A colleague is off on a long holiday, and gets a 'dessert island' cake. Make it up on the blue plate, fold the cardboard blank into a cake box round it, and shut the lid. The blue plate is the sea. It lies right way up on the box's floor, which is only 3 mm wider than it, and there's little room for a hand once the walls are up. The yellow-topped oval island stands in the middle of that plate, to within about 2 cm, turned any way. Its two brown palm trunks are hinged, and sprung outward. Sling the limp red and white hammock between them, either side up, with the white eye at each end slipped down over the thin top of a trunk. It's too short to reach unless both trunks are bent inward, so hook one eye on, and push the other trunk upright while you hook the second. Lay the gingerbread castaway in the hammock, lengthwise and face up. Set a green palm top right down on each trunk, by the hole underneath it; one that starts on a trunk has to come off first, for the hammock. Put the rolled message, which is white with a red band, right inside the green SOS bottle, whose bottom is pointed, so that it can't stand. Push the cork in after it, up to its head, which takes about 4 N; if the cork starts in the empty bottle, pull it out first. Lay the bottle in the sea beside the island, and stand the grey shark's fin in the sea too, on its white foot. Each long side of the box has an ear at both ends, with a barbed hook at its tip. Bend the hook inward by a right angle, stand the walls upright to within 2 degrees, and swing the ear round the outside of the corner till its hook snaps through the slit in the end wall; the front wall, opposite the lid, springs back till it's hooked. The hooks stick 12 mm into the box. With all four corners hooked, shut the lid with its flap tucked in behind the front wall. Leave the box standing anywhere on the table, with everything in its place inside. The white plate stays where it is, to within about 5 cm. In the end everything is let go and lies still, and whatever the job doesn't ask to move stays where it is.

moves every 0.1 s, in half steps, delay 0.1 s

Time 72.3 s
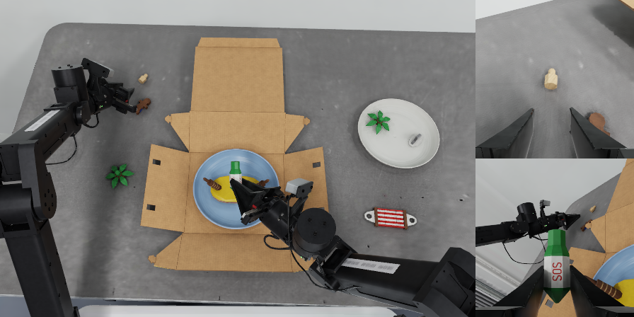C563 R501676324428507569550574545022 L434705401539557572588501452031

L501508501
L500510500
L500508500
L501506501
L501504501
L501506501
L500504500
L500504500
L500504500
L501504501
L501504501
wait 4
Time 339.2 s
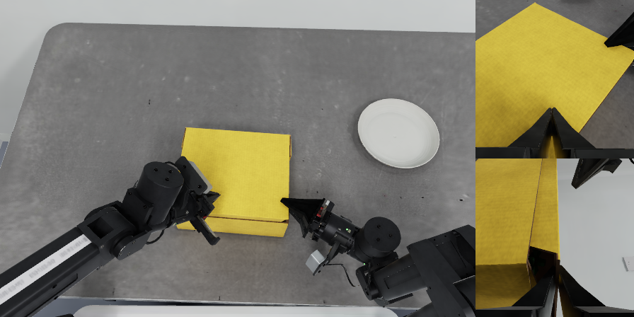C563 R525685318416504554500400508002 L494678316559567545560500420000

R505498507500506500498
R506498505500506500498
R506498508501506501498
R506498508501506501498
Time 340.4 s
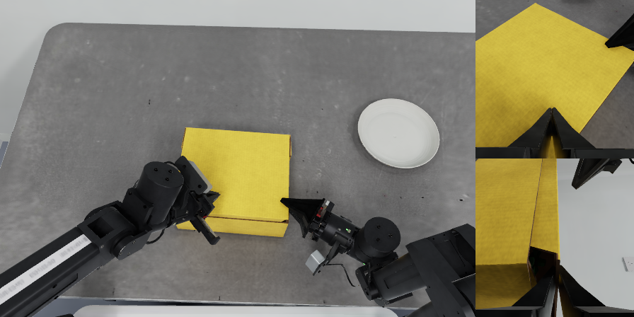C563 R525685318416504554500400508002 L494678316559567545560500420000

R506498508500506500498
R506498508501506501498
R506498508501506501498
R507498507501506501498
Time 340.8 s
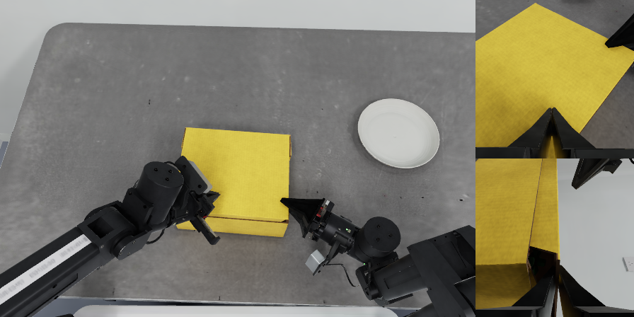C563 R525685318416504554500400509002 L494678316559567545560500420000

R506498505500506500498
R505496507500506500498
R506496508501506501498
R506498508501506501498
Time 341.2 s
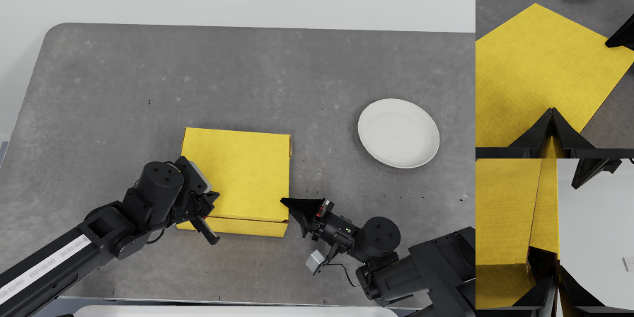C563 R525685318416505554500400509002 L494678316559567545560500420000

R505496507501506501498
R505496507501506501498
R506496508501506501498
R503496506501506501514 L499506499
R500498503500506500507 L499510499
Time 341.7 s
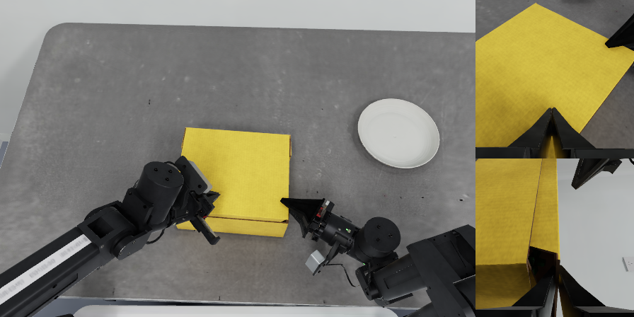C563 R525685317416504554500400508005 L494678316559567545560500420000

R517498496499508501500 L499516499
R535500491496510502500 L497518497
R545492487496508502500 L497520497
R547488484496508502500 L498518496
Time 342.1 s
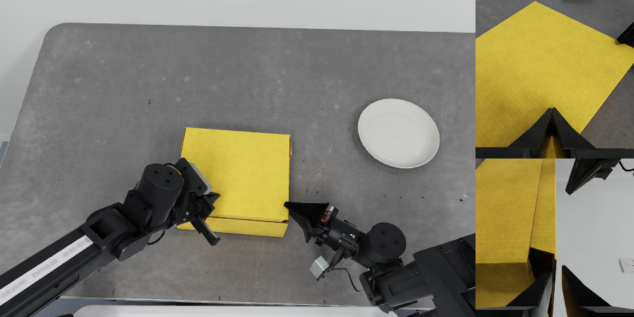C563 R529683314416503554500400506008 L494680316559566545560501420000

R546476482496508502500 L498518496
R546466482494508500500 L497518497
R536476487490506499500 L497524497
R527494495486506501500 L500528497
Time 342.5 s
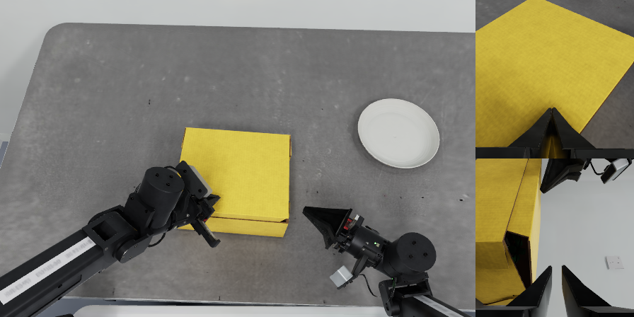C563 R536675309416502554500400503008 L494682316560566546560501420000

R517504502487508502500 L497534494
R512504508493508502500 L494542492496500504500
R510504512493508502500 L492546488495500506500
R510502512496508502500 L492550488492500506500
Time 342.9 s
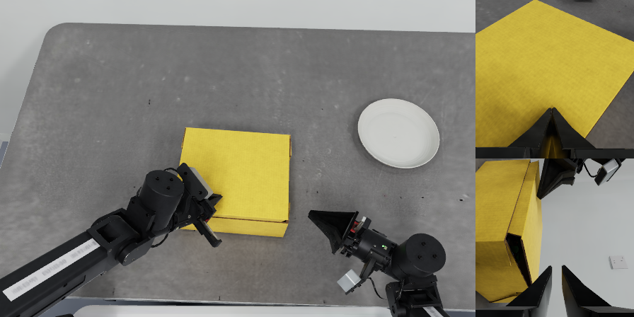C563 R537675307415503553500400506008 L495685317561563548560501420000

R508502512496510502500 L490550488492500506500
R508500512496510502500 L490548488490500508500
R509500514496510502500 L490540488492500509500
R509502514496510502500 L488536486492500509500
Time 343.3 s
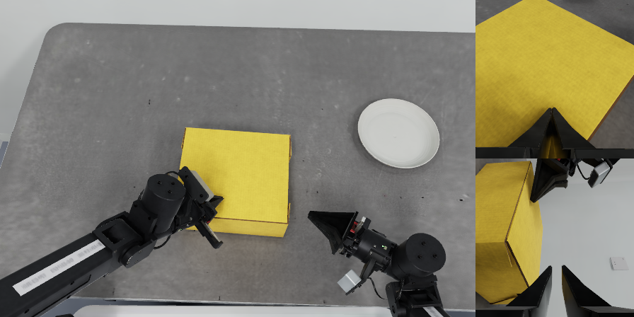C563 R537675307415504552500400507008 L496687318562562548560501420000

R510502512496510502500 L485536484489500509500
R510502512496510502500 L485536484489500509500
R509502514496510502500 L486536482489500509500
R509502514496510502500 L486536482491500510500
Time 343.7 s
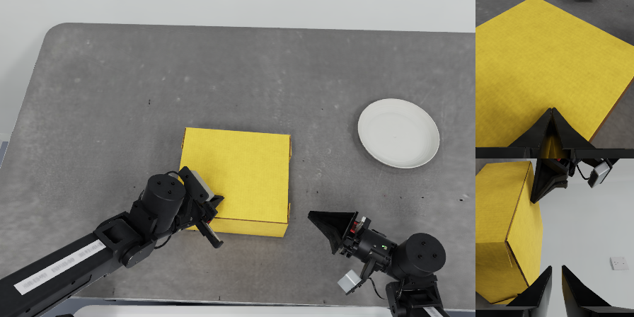C563 R537676307415504552500400507008 L496687318562561548560501420000

R509500514496510502500 L485536484491500510500
R509500514496510502500 L484536485488500510500
R509502514496510502500 L484536485488500510500
R510502512496510502500 L486536482488500510500
